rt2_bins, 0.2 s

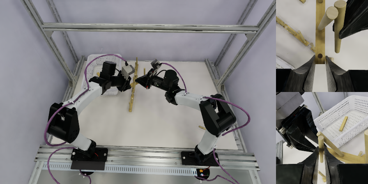R 364 50 249, 41 91 4, 85 -37 -38, 8. L 363 100 191, 47 -68 -56, -82 -57 0, 18. Camera -181 15 928, 56 3 -83, 4 -100 -1

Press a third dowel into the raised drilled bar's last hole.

0 127 129 127 127 128 127 255 128 128 128 128 128 128 255
